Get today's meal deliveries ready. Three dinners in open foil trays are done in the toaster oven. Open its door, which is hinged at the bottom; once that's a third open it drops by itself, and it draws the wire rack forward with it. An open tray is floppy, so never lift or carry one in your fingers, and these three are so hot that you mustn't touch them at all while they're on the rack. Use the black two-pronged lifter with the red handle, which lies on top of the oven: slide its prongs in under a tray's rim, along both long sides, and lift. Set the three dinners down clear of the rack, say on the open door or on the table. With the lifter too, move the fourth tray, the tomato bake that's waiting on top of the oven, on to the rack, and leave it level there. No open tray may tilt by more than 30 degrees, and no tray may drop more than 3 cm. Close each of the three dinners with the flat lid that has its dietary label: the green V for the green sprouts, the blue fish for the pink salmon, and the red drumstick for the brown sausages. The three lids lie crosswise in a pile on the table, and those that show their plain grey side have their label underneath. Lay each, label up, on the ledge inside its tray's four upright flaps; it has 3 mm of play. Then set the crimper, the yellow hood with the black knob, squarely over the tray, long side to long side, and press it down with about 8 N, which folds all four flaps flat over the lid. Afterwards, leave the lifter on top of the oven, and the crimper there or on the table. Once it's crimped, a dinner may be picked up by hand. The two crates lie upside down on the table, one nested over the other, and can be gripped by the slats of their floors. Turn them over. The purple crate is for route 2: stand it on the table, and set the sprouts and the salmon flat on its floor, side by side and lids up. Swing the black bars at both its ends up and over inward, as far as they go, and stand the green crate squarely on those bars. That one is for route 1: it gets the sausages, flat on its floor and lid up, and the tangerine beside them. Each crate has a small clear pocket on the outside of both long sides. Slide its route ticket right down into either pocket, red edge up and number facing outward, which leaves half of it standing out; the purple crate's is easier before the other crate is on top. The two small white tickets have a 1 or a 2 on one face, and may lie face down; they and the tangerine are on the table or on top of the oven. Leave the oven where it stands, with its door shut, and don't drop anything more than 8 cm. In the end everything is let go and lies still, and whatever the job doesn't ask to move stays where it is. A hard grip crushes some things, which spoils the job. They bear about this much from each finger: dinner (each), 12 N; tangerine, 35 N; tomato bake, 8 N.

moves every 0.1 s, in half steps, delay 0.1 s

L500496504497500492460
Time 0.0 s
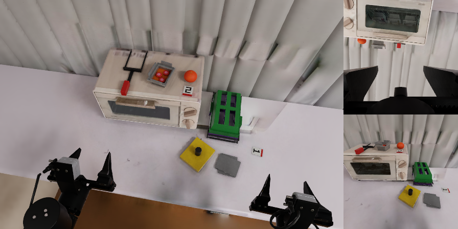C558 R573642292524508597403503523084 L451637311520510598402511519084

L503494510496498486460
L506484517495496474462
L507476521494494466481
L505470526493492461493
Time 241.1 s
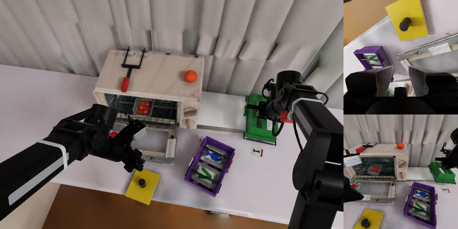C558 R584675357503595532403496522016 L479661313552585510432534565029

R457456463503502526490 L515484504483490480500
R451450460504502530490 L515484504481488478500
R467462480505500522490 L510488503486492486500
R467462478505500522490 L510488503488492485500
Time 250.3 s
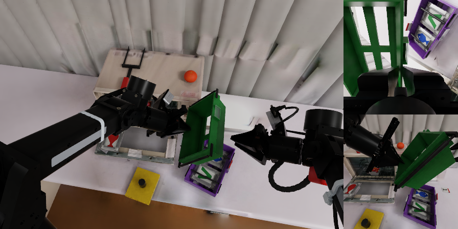C558 R541630311426554541446417512029 L515644329578561508438578507007

R550528480505494455500 L513518492515516539494
R550526480507494455500 L513518492515516541494
R550524480507494455500 L513518492515514541494
R550526482505496455500 L511520493515514541494
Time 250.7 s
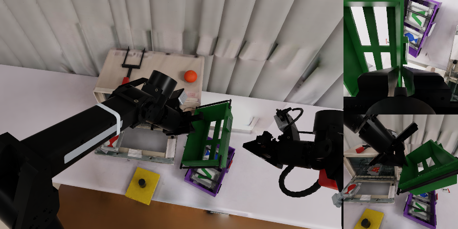C558 R551634308443571542424435506029 L518647329562578510422559521007

R552528480505496457500 L511524493515514539494
R552528480505496457500 L511530495515514539494
R552526482505496455500 L511532495515514541494
R552524484507496455500 L509536495515514541494
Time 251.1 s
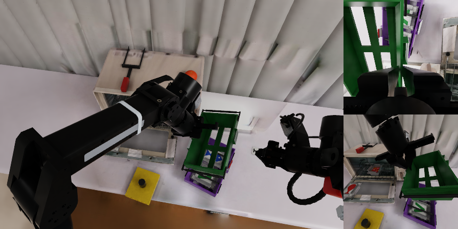C558 R560639305463582544409458501029 L521651328542590515413536533007

R552524484507496457500 L509540495515514541494
R549522486505496461500 L508548497512512537494
R541518487504498465500 L506548497512510531494
R533516490503498471500 L502542498509508525494
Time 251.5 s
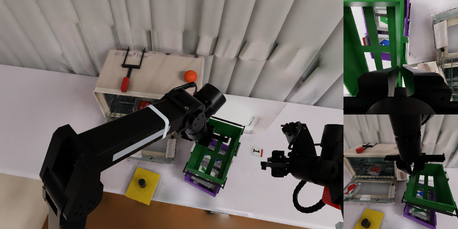C558 R569643302484587547401484497029 L524658328522595521411511543007

R519510494502498484500 L500524498506506515494
R511508495501500490500 L498518498501502508494
R509506495501500492500 L498518500
R509506495499500492500 L498524498
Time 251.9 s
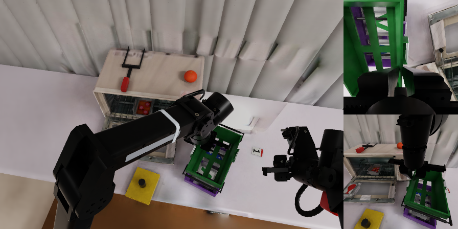C558 R573644301493587549400495496029 L524663328515596523411503546007

R508506497 L498522498500502504494
R507508495499500494500 L498520498
R507508495 L500520500
R507506495501502494500 L500520498
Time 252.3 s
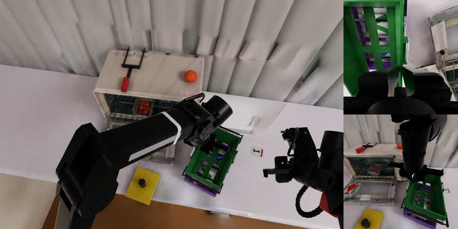C558 R574645301496587549400499495029 L524666328515596524411502546006

R505504495 L500516496
R502504498 L500508496
R500504498 L500506498
R500504498 L498506498
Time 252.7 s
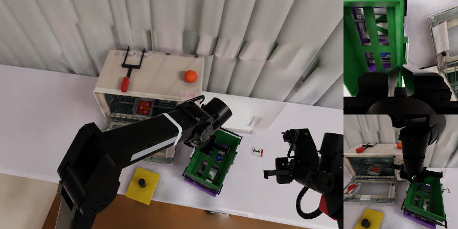C558 R575645301499586550400501495029 L524668328515596524411502547006

R500504496 L498504496
R500504498 L498504496
L498504496
L498502498
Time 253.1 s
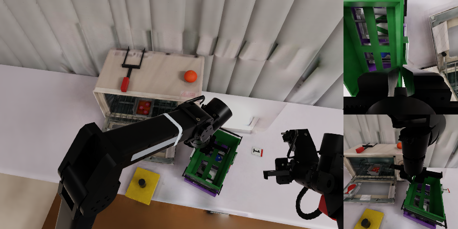C558 R575645301499587550400501495029 L524668328514596524412502547006

L498502498
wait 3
L502506500
L502512500
L502514502502500498494
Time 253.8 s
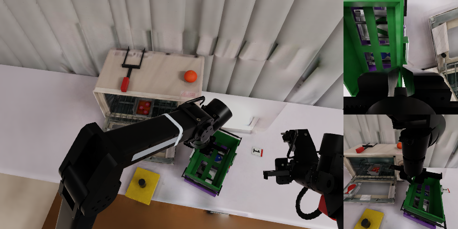C558 R575646301499587550400501495029 L524669328513596523412501547006

L502516502
L504514503
L504512503
L502508504
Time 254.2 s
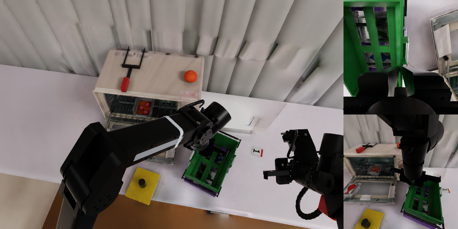C558 R575646301499587550400501495029 L524672328514596524412501547006

L502504502
hold
hold
L500500502500498498520
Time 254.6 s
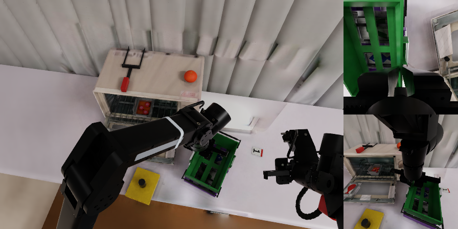C558 R575646301499587550400501495029 L524673328514596524412501547006

L500500502500498498520
L500500502500500498514
hold
hold
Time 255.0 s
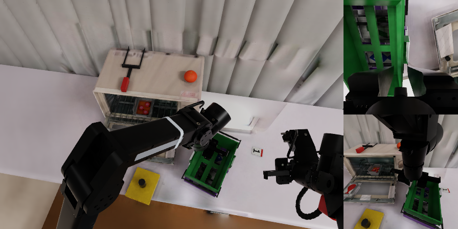C558 R575646301499587550400501495029 L524673328515596524412502547025

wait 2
L491478495500498500500
L485458492
L459456495500490502500
L436468502500484502500
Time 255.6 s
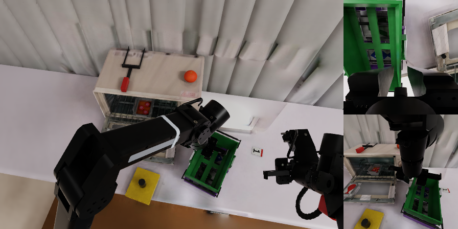C558 R575646301499587550400501495029 L522668327516596525411502546025

L422476507498482504500
L423486511500482504500
L423496511500484502500
L423500511500484502500
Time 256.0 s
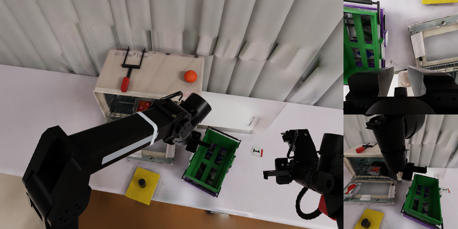C558 R575646301499587550400501495029 L508663328512596526407502536025

L449498510502490500500
L451506510502494500540
L441514511500496500540
L427516515500494502537
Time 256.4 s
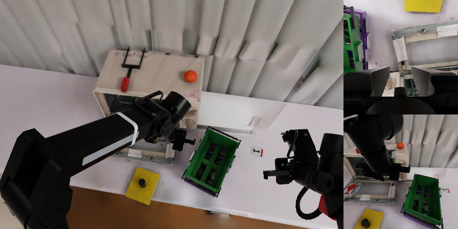C558 R575646301499587550400501495029 L496664330509596526404501529048

L453510512502498500517
L455510511502498500506
L443514513
L427516515500496500500
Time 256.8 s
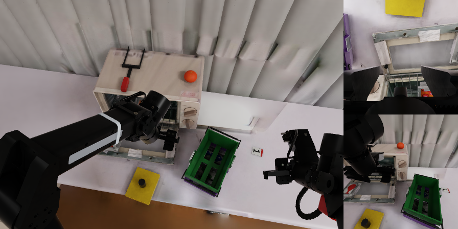C558 R575646301499587550400501495029 L485667332508596527403501526075

L453510510
L455510509502498500500
L445514511
L429518513502496500500
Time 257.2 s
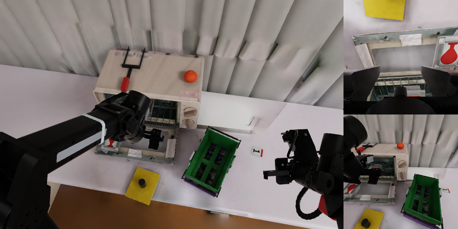C558 R575646301499587550400501495029 L473670334507596527403501522075

L453512510
L455510511502498500500
L451510512
L447512510500498500500
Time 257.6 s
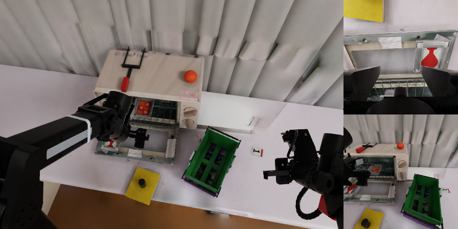C558 R575646301499587550400501495030 L462673336506596527402501519075

L459510507500498500500
L472508505
L478508505
L482508504
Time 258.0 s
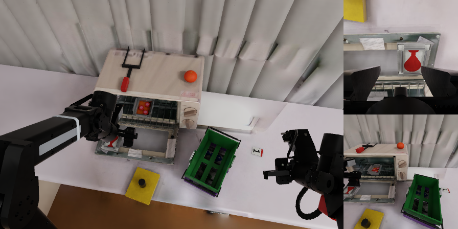C558 R575646301499587550400501495030 L454674337505596528401500517075

L484506502500500500500
L486506502
L486506502
L486506504
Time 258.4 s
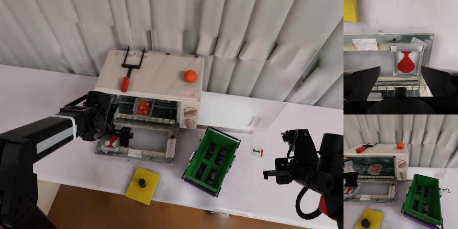C558 R575646301499587550400501495030 L450675338505596528401500516075

L488506503
L492504501
hold
hold
